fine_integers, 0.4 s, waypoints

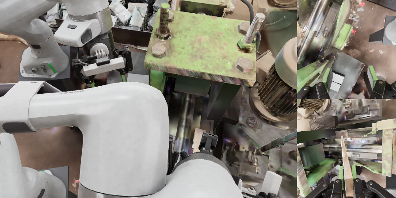R 478 -365 453, 27 40 -88, -37 -80 -48, 16. L 294 -125 409, 6 -34 -94, -98 -18 0, 74. Camera 347 -490 974, 7 48 -87, 99 -14 0
47802,-36461,45334,-25933,6069,-2499,1624,29436,-12476,40895,22164,-18561,3896,7417

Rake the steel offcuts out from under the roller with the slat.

48353,-36366,45389,-25961,6074,-2536,36,29441,-12479,40881,22183,-18548,3903,7486
